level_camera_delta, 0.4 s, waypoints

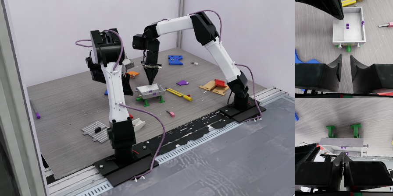R 17 667 1293, -12 94 -33, 97 17 15, 0. L -71 682 1233, 83 44 35, 38 1 -92, 21. Camera 745, 0 50 86, 100 0 0

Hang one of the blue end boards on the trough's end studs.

R506472486493500500500 L438481523466467527530
